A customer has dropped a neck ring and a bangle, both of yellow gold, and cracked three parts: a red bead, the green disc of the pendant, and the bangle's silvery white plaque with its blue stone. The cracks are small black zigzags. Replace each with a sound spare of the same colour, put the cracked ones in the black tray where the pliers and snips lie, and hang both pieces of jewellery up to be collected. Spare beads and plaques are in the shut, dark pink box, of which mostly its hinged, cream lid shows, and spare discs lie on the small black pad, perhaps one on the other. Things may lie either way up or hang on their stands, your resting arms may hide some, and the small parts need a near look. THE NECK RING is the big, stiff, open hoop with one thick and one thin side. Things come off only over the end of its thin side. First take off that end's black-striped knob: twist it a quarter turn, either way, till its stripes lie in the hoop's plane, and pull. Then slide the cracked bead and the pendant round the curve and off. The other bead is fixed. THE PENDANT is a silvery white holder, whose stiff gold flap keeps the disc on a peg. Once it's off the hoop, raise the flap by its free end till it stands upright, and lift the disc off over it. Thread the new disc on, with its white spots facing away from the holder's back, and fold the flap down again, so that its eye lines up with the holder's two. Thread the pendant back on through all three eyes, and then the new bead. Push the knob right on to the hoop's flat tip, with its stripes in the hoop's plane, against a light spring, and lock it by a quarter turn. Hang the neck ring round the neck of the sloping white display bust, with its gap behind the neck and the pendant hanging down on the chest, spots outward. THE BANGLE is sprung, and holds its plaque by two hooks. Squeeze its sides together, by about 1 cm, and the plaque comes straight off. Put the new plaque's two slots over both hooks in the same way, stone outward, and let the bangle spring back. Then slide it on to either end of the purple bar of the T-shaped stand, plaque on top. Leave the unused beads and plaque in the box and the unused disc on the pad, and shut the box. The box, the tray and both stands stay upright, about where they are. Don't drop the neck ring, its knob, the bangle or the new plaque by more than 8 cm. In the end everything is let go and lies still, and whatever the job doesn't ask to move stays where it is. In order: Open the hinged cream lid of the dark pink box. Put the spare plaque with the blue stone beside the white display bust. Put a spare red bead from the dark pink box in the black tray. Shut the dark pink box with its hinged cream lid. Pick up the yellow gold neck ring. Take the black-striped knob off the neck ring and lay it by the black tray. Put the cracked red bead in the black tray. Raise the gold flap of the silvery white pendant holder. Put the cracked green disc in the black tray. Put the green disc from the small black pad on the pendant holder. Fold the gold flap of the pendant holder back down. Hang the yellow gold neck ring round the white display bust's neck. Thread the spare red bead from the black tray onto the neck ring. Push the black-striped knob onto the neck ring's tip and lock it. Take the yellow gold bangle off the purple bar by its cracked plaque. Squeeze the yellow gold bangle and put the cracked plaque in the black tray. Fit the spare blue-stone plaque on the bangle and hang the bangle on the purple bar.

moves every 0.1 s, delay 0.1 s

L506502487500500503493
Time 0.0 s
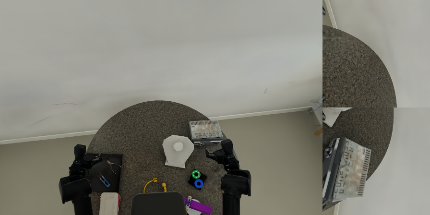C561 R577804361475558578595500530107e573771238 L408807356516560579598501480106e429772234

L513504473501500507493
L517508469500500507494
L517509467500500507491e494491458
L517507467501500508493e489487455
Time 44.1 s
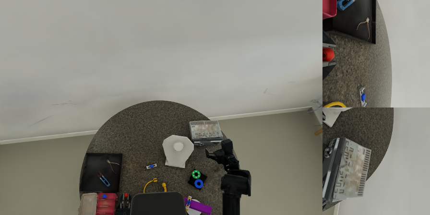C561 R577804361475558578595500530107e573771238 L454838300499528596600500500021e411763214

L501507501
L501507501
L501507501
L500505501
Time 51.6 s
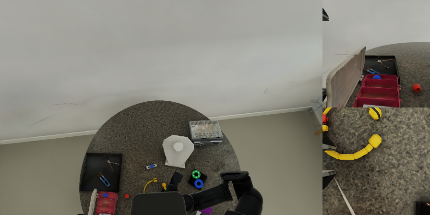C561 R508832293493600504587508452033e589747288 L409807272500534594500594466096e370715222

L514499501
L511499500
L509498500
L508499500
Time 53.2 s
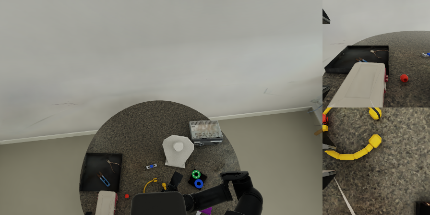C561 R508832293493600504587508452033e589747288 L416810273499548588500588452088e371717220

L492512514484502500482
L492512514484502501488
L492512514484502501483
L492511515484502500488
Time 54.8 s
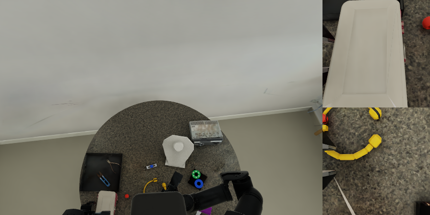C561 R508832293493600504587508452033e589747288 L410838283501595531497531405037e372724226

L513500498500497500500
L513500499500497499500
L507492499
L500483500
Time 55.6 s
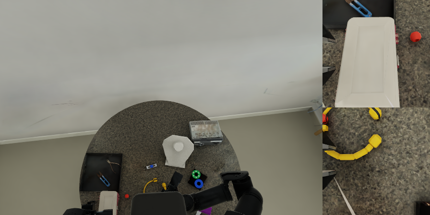C561 R508832293493600504587508452033e589747288 L414827283500595531501531405037e370718229

Le501503495
hold
hold
hold
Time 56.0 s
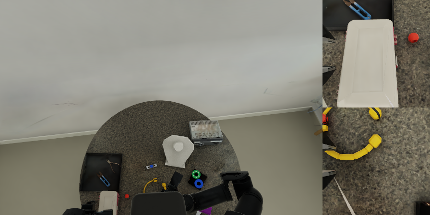C561 R508832293493600504587508452033e589747288 L414826283500595531500531405037e369717229

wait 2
R500509507 L504490503500503502500
R499518513 L509480507500506503500
R500520514 L515479510500509503500
R499517510500501499500 L516484510499510504500
R499514504 L519489511498510504500
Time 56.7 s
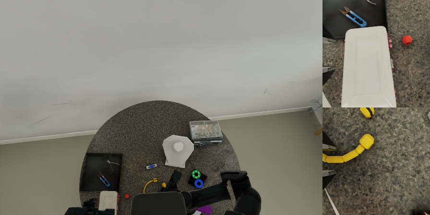C561 R508839297493600504587508452033e587748289 L417820285498595530489530405037e369717231

R498511501 L522490514499511504500
R499507500 L521492514499511504500
R499504500 L519494513499510504500
R499503500 L517495513499510504500
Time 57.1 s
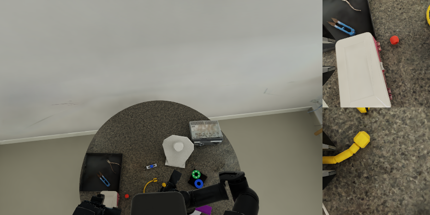C561 R507843297494600504587507452033e585749288 L425816290496596528472526407037e372725230

R499503500 L517495513499510504500
R499501500499500500467 L511497509500506502500
R499500500499500500467 L505499504
R499499501500500500479
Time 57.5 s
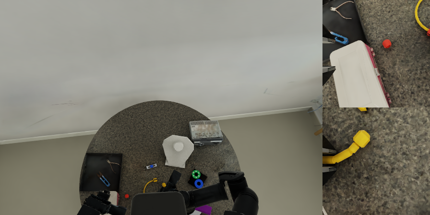C561 R507844297494600503587507452017e585750288 L430814294495596527462523411037e374731231

R500499501500500500488
R500499501500500500488
R500499501500500500488
R500488500 L513496507499506502500
R500477500 L526493514498513505500
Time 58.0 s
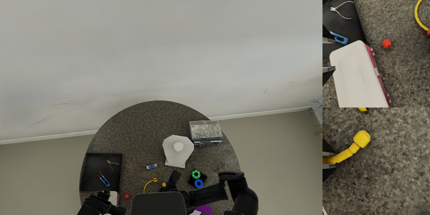C561 R507843297494600503587506452013e585750288 L431814294494596527460522411037e375732231

R498479502e508497498 L521494514499510504500
R499481504501499501490e508497498 L521493516500510504500
R500480500 L527492517498514506500
R499485500 L522493514499510503500
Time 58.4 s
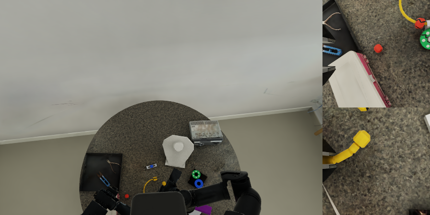C561 R507835297494600503588506452013e588748289 L440812298491597525443516419037e379740235

R498486505501496501490 L522492517500510503500
R499485507501492501490 L526493516498513506500
R499488507501494501490 L522493515500510504500
R499490510502491500490 L522493516500510504500
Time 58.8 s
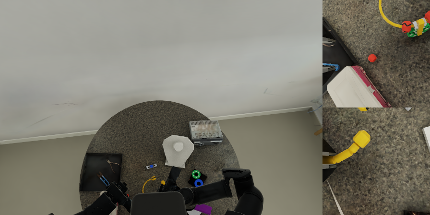C561 R507830298493600503590508458013e590745290 L449809304489596524430510429037e386749242

R498489511502486500490 L526492516498514506500
R500491512502490500490 L522493515499510503500
R501494515503489501490 L522492515500510504500
R499494514503484501490 L526493515498514506500
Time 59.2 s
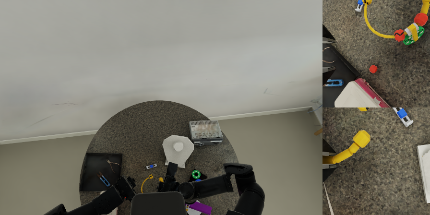C561 R506826302492600504596509473013e590741294 L458807309487596524419504441037e392754250

R500495513502489500490 L522493514499510503500
R499495514502489500490 L521492516499510504500e515501532
R498495513502485501490 L527492515498514506500e520500539
R499495513502489501490 L522492515500511504500
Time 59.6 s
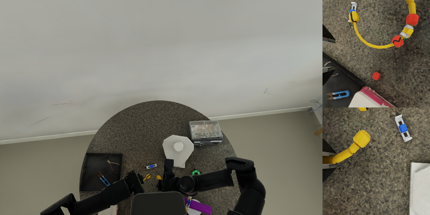C561 R506825306490599504599510492013e590736298 L467805313484596523411496456037e399756261

R499494513502489500490 L521493515500511505500
R498494513502485500490 L526493515498514507500
R498495513503489501490 L521492515500511505500
R499495514503488501490e497493506 L510493512501506503500
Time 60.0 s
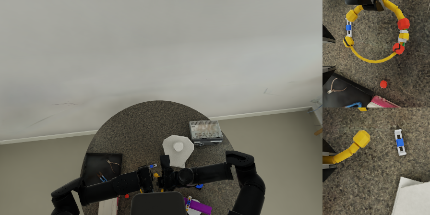C561 R505823310489599504599511511013e588731302 L477802318482595524405489471037e406753277

R498495512502483500490 L507497506499504502500
R497492519503482501490 L505498504e502489515
R496490520503482501490 L501499502e499488513
R498492519503482500490
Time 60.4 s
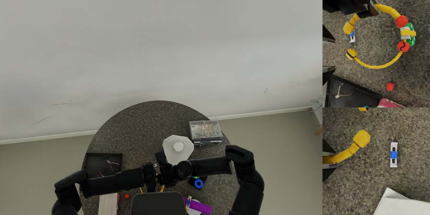C561 R504821315486599504593512534013e586727305 L480801321481595525404487476037e408749283

R497492519503482501490
R498492519503482501490
R498492519503482500490 Le497489510
R498492518503481500490e488489508 Le497486512
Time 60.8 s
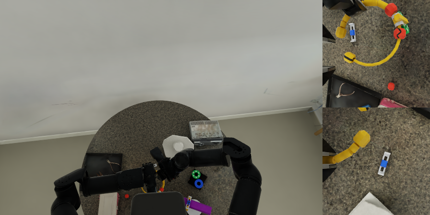C561 R503818321484599503581511557013e581721310 L480801321481595525404487476037e407747285

R497492518503481501490e489491507 L499499502
R496492516503484501490
R496492514502486501490
R497494511502488501490 Le498485512
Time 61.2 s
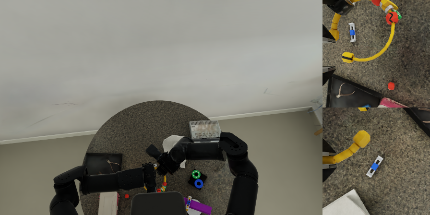C561 R503816327482598503564509577013e577717312 L480801321481595525404486476037e407744287

R500497507501494500490 Le498483514
R500498504500495500490 L498498501
R500497505501494500490
R499496507501493500490
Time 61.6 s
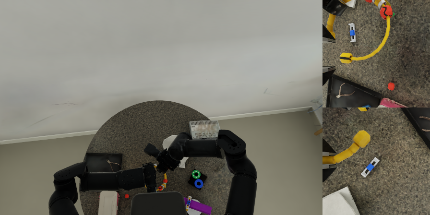C561 R502814330481598502555509583013e575715314 L480801321481595525404487477037e407741290

R499497506501492500490 Le499485511
R499497506501492500490 Le500483513
R500498503501496500490 L499499502
R501499502
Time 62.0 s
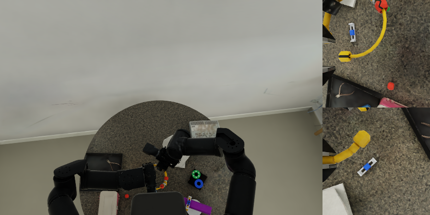C561 R502813332481598502546508588013e573713315 L480801321481595525404487476037e406738293

hold
hold
hold
hold
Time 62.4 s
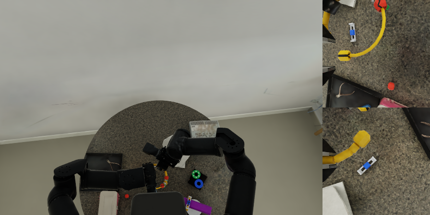C561 R502813333481598502546507588013e573712315 L480801321480595525404486476037e406737293

hold
hold
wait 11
L498511498
L496522496
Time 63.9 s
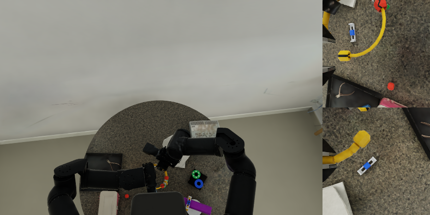C561 R502813333481598502546507589013e573712315 L480801321481595525404487476037e407737293

L494524496
L494519499
L495512502e499494504
L496509501e499492506
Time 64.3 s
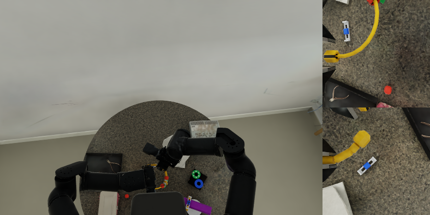C561 R502813333481598502546507589013e573712315 L479809320481595525404487476037e407739292

L497503502
hold
L500500501500500499464
L500500501500500499464
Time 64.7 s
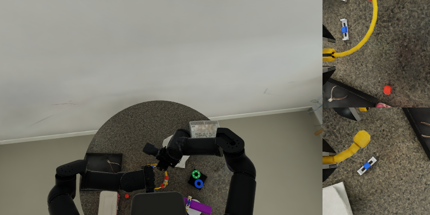C561 R502813333481598502546507589013e573712315 L478810320481595525404487477031e407737293

L498500501500500500475
L499500501500500500481
L499500501500499500481
L500500501500499500481
R498502499499499504490 L500498501502501492490
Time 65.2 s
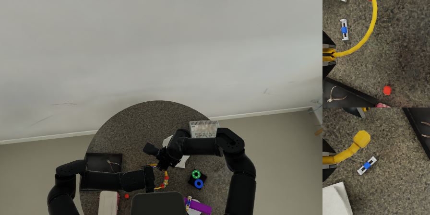C561 R502813333481598502546507588013e574712315 L478810320481595525404487476020e405737293

R497505499498499509490 L501497500504502484490
R496506497496499512490 L500496498505502481490
R496507496496499512490 L500496497504502481490
R495506497497499511490 L500496498504502481490
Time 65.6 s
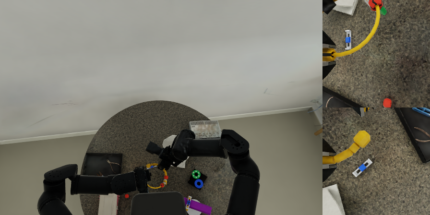C561 R501815334469595499543514589013e578714313 L479809321503595530403510479020e396735286

R495506497497499511490 L500496498504502481490
R494506496497499511490 L500496498504503481490
R494506496497499511490 L500496498504503481490
R494506497496499511490 L500496499505502482490
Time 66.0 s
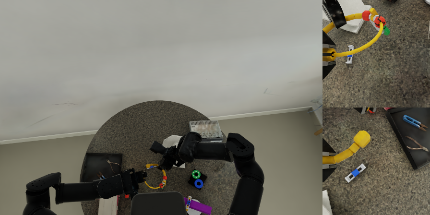C561 R500817334455589496539523589013e583717310 L479808321530589535409537484020e385731277

R493506496496499511490 L501496499505502482490
R493506496497499511490e508516491 L501497498504502481490
R492506496497499512490e507517490 L500497498504502481490
R491505496496499512490 L500497499504502481490
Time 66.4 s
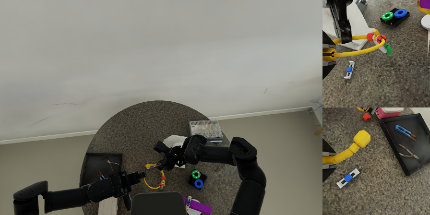C561 R498819333443582492532532589013e587721307 L479806321554574539422562490020e379728268

R492505497497499511490 L500497499504502482490
R494503498498500507490 L499499500502501490490
R497502497499500503490
R498500500
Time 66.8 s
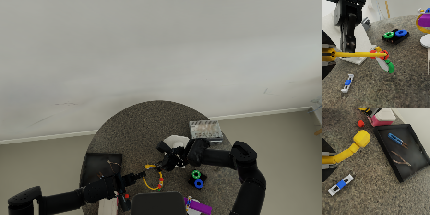C561 R496821332434574488527538588013e588725305 L479805321568561541435576495020e377727264

R498499500 L500500503
L499500505
L499499507
L500499506
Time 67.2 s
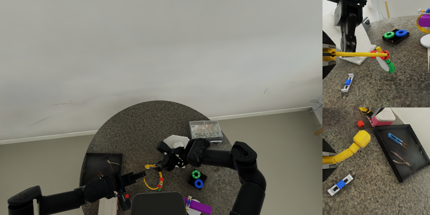C561 R496821333433574489527538588013e588726305 L479805321568561540435576494020e377727264

L500499505
hold
hold
hold
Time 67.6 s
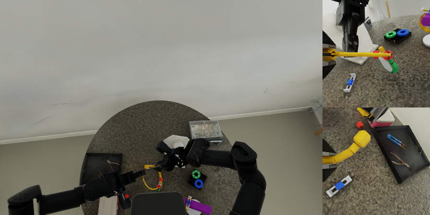C561 R495820332433573488527539588013e588726305 L479805323568561541435576494020e377727265

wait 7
L496499508
L493498517
L480499517500500501490
L470502510500500503490
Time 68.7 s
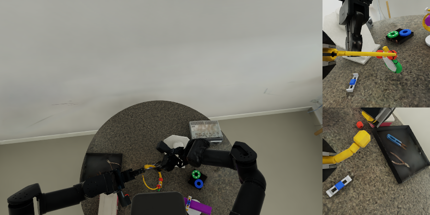C561 R495820332433573488527539588013e588726305 L477804326569561540436576494020e377726266

L471514503497498510490
L482523499495498515490
R502501500499503498490 L493527494494499517490
R503501500498506496490 L496528494494500518490
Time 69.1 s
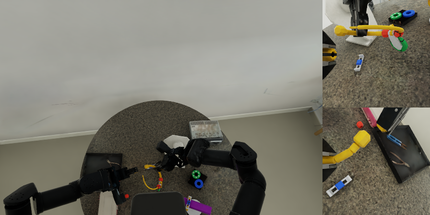C561 R495821332433574489528539588013e588726305 L467811327557573538424565489020e376725266

R504499498497510494490 L498528493493500517490
R505498498496514493490 L498528494493499517490
R505498497496514493490 L498528494494499518490
R505499497496512493490 L498528493494500518490e520520514
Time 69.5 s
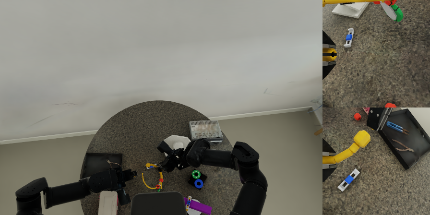C561 R498821332440580496546539580013e589725304 L465823325535588531411541483020e382730272

R505500496495512493490 L498527493493500517490e521521514
R505500497496513493490 L498527493493499517490
R506500496496514492490 L499521495494499515490
R506500494495515492490 L499517494495499513490
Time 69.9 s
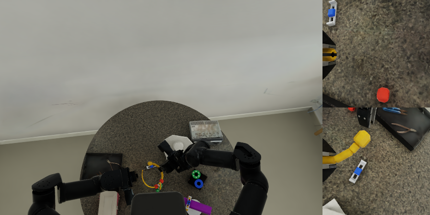C561 R501822332450586502565536567013e590726304 L464833322511597523404516479020e390737278

R506500495495516492490e503511493 L498516495496499510490
R506501495495516492490e502512493 L499517496496500509490
R505501494495514493490 L498517497498500506490
R504501496496511494490 L500515497
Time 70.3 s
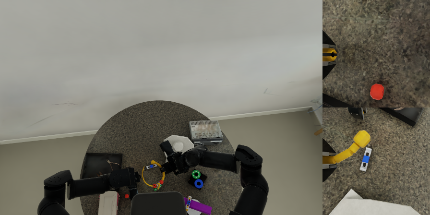C561 R505822331463593506583530547013e591729302 L463839321497598518403501477020e397741282

R502500498497509496490 L499513497
R500500498498506498490 L499509498
R501500497498507496490 L499505498
R503500496497511494490 L499502498
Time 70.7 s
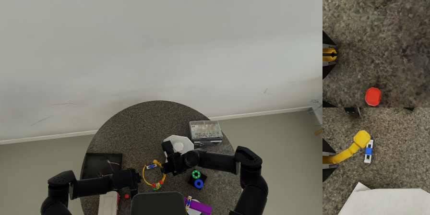C561 R507823330470595507590526535013e591730301 L463843321496598517403500477020e399742283

R501500496497510496490 L500501498
R502500496496509496490
R504500496496511494490
R502500497497510495490
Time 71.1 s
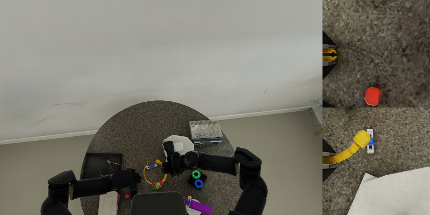C561 R509823329480598506596519519013e590731300 L463843321496598518403500477020e399743283

R499500496498505498490
R497500498
R497499499 L500501499499500500517
R498499499 L500501499499500500517
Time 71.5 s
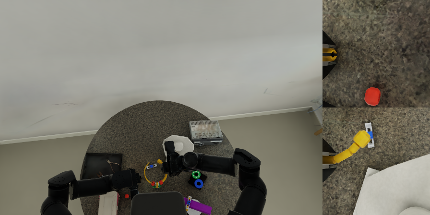C561 R510823329484599505598516512013e590732300 L463843321496598517403500477020e399743283

L500501500500500500515
L500500501500500500505
hold
hold
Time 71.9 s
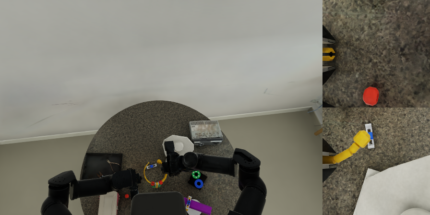C561 R510823329483598505598516512013e590732300 L463844321496598517403500478035e399742283

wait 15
R500500501 L501485498501499499500
R499500501 L503470495501497498500
R499500501 L502477497
R500501500 L505477498501493496500
R500501500 L506471496501488494500
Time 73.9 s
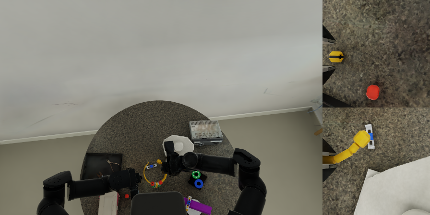C561 R509823328483598505598516512013e590733300 L465835320498598518404503474035e396740281

L506476495501491495500
L506482495501491496500
L507482495501489495500
L510481493501487492500
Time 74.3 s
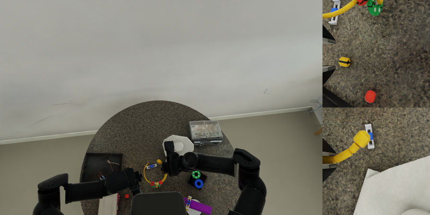C561 R509823329483598505598516512013e590733300 L467826319502598520409510460035e393740278

L510483492500485492500
L511487491499484491500
L512490492499484491500
L511493492500484491500
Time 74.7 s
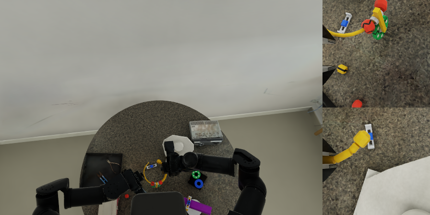C561 R509823329483598505598516512013e590733300 L472819317509597522422521441035e392742274

L513495491500484490500e504516483
L514497490499484490500e505517483
L514498491498484490500
L509499493499491494500
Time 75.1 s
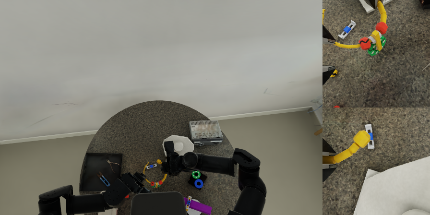C561 R509823329483598505598516512013e590733300 L476817315517595525441530425035e393747269

L507499494499492495500
L507498496500490494500
L509498494500490493500
L505500494499495496500
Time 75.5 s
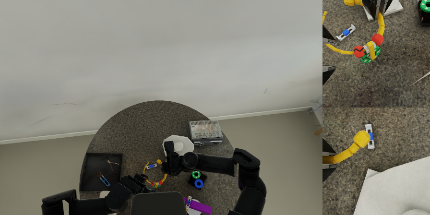C561 R509823329483598505598516512013e590733300 L479816314521594528455535418035e395751266

L505500495499495497500
L505499497500493496500
L507499495499492495500
L506499495499492495500
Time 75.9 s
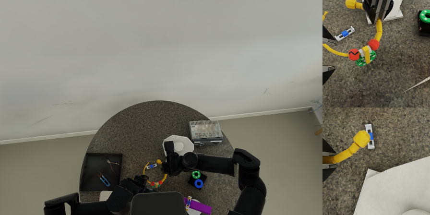C561 R509823329483598505598516512013e590733300 L481816313524593529465536414035e397753264

L505499497500495497500
L502500497
hold
L500501498
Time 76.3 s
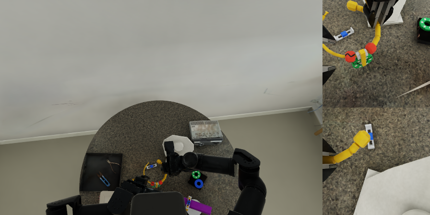C561 R509823329483598505598516512013e590733300 L483815312525592531471538412035e398755262

L500501498
L500501498
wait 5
L510508499505498498500
L520517499511497496500
L518522495507498498500
